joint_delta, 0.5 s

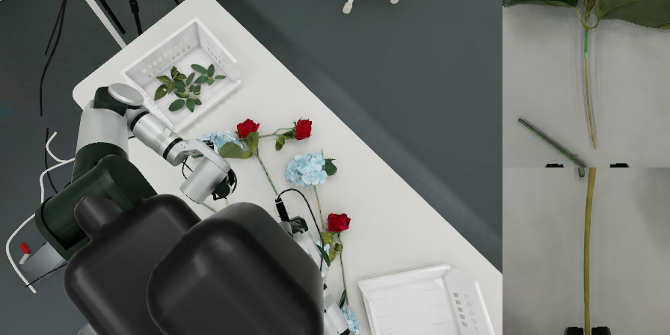R joints -33 -38 61 -108 -17 68 -83, 234 -86 65, 23 15 -96, 90 -40 16, 3. L joints -36 57 -62 -138 32 94 -48, 159 183 162, 5 8 -100, 82 -57 0, 24. Camera 153 20 1056, 13 13 -98, 72 -69 0

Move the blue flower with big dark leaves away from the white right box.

R500517521537512467486497 L500500500500500500500499
